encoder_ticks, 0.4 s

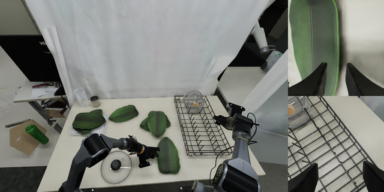R joints -36 79 -66 1 47 -2, 303 -498 274, 48 -30 -82, -53 -85 -1, 61. L joints -51 121 -60 90 -25 34, 214 -105 36, -3 -65 -76, 3 76 -65, 26. Camera -98 -7 913, 70 -3 -72, -2 -100 3
1638,2945,1298,2062,2583,2028,61,1465,3421,1360,3076,1760,2436,26

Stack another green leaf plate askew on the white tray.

1638,2945,1298,2062,2583,2028,62,1463,3422,1356,3062,1766,2442,26
